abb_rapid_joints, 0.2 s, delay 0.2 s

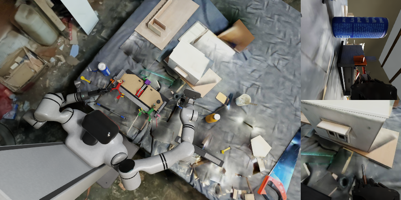R joints 60 72 -154 -58 -83 -40 183, 510 -244 26, 40 16 -90, 36 -93 -1, 24. L joints 35 -106 108 73 31 70 -128, 240 173 88, 79 -61 1, -1 0 100, 14. Camera 179 -200 1321, 14 11 -98, 63 -78 0
T_ROB_R: MoveAbsJ [60.2,72.0,-153.9,-58.1,-83.1,-39.8,182.8], vmax, fine, tool0;
T_ROB_R: g_MoveTo 23.9;
T_ROB_L: MoveAbsJ [35.3,-106.0,107.8,72.5,31.2,70.2,-127.6], vmax, fine, tool0;
T_ROB_L: g_MoveTo 14.0;

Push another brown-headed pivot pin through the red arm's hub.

T_ROB_R: MoveAbsJ [60.1,74.5,-153.5,-54.6,-82.5,-39.4,180.7], vmax, fine, tool0;
T_ROB_R: g_MoveTo 23.5;
T_ROB_L: g_MoveTo 0.0;
